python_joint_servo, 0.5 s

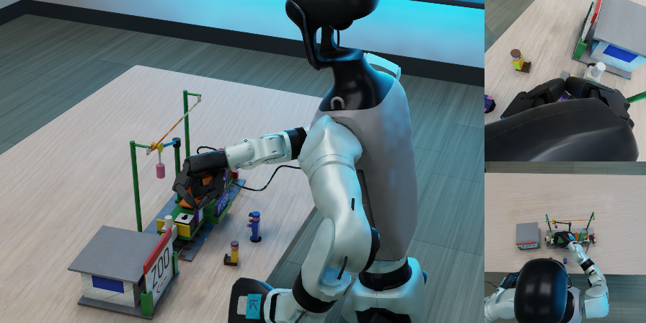R joints -34 -19 35 8 -21 16 3, 288 26 83, -19 71 -67, 89 41 18, 0, tips -9 80 122, -7 86 119, -47 42 56. L joints 43 69 -19 -8 -2 -32 32, 60 184 59, -6 -82 -57, 100 -7 -1, 0, tips 8 76 122, 7 83 124, 46 40 54. Camera -291 1056 861, 37 -79 -50, -91 -42 0
right.servo_j([-0.597, -0.335, 0.604, 0.147, -0.363, 0.274, 0.054])
right.gripper.move(0.000)
right.move_thumb(-0.009, 0.080, 0.122)
right.move_index(-0.007, 0.086, 0.119)
right.move_middle(-0.047, 0.042, 0.056)
left.servo_j([0.753, 1.208, -0.325, -0.147, -0.032, -0.552, 0.550])
left.gripper.move(0.000)
left.move_thumb(0.008, 0.076, 0.122)
left.move_index(0.007, 0.083, 0.124)
left.move_middle(0.046, 0.040, 0.054)

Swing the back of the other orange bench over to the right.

right.servo_j([-0.584, -0.365, 0.587, 0.146, -0.348, 0.236, 0.064])
right.move_index(-0.007, 0.086, 0.120)
